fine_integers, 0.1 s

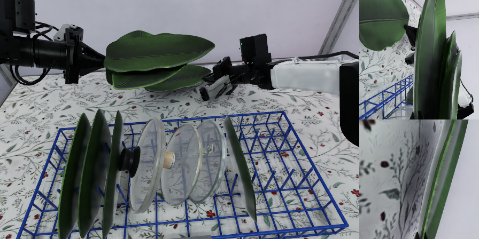R 634 -116 42, 55 71 -45, 29 34 89, 2. L 500 142 207, 31 -87 -39, 2 -40 92, 2. Camera 37 -11 486, 69 -1 -73, -6 -100 -3
63365,-11608,4228,8007,22855,14188,188,50003,14182,20654,19695,2203,2954,208

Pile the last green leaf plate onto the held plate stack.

63362,-11397,3915,7826,22782,14230,0,49995,14183,20651,19681,2195,2941,0
